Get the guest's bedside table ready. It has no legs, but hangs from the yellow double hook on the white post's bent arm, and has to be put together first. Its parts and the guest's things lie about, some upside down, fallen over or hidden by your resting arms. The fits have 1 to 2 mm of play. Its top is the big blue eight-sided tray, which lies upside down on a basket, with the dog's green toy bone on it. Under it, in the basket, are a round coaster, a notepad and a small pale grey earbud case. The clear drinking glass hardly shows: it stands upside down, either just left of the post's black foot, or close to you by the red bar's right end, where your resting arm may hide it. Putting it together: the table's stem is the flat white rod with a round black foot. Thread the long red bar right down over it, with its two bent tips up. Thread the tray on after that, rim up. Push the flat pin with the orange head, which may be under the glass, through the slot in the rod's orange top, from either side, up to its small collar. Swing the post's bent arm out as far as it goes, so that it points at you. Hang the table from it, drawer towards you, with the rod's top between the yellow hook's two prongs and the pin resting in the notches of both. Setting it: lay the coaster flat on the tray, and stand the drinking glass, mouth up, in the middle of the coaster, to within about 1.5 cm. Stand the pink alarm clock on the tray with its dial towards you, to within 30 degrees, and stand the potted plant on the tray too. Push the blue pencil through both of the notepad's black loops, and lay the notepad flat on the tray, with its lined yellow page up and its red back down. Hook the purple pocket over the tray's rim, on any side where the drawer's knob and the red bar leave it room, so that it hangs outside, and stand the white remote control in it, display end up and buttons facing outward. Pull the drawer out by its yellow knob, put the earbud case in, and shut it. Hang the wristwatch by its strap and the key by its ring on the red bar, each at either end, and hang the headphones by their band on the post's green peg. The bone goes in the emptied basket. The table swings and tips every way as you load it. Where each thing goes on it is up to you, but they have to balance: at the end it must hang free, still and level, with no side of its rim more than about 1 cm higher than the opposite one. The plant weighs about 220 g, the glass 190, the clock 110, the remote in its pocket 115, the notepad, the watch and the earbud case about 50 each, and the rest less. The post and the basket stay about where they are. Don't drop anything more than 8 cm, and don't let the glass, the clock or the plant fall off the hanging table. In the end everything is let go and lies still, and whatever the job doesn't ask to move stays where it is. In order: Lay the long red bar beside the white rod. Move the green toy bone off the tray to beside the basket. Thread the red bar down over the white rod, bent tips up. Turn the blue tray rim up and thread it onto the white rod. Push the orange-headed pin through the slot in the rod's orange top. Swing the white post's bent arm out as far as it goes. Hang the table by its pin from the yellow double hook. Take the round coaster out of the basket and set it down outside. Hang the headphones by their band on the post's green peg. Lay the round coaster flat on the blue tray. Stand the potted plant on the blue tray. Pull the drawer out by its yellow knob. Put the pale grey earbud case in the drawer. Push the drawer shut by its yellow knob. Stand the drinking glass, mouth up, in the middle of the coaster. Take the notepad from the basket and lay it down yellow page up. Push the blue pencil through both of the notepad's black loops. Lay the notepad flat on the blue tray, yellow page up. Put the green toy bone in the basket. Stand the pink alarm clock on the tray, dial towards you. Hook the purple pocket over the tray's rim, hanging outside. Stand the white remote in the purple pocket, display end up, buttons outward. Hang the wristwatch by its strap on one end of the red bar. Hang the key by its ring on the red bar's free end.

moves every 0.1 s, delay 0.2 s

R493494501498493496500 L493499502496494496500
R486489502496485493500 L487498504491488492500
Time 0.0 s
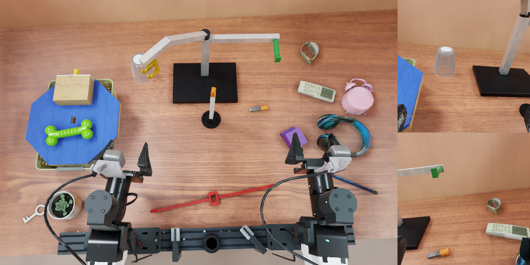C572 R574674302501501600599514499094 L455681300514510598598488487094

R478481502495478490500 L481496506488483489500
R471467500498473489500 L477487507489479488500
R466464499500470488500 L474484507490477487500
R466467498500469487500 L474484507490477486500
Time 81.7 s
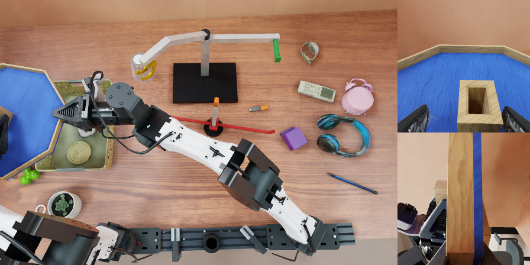C572 R417655309400501499501600499018 L386648308517523596598502482059

L504495500
L504495500
L504495500
L504496500
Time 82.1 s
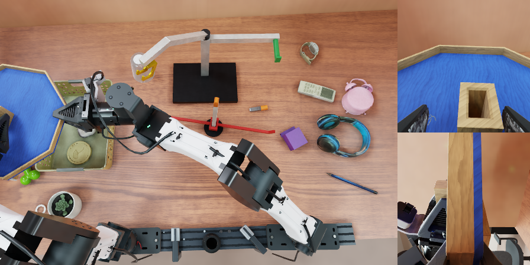C572 R417655309400501499501600499018 L386648308516524596599501483059

L502498500
hold
hold
hold
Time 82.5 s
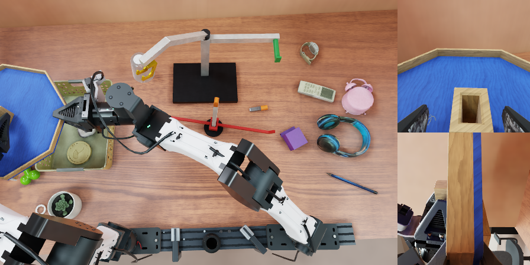C572 R417655309400501499501600499018 L387647308516523596598503483059

L500500500500500500460
L500500500500500500460
L500500500500500500461
L497500500500499500474
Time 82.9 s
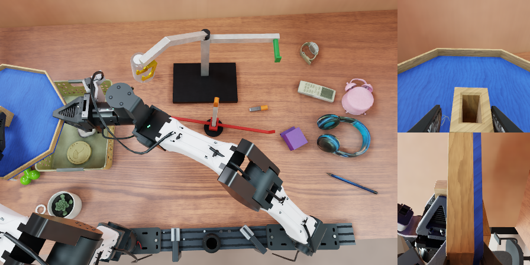C572 R417655310400501500501600499018 L388647309517523596598502482026

L497500499500499500475
L497500500500499500475
L498500500
hold
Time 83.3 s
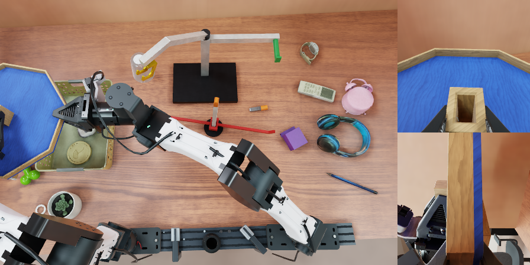C572 R417655310400501500501600499018 L388647309517523596598502482026

hold
hold
R500501500500499500531
R500501500500499500531
R499502499499499500522
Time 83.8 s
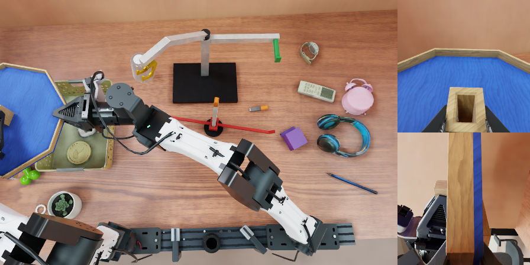C572 R417655310400501500501600500025 L387647309517523596598502482026

R499503499 L503497500
R499503500 L505496500503503500490
R499503501 L505496500503503500490
R499503501 L505496500502503500490
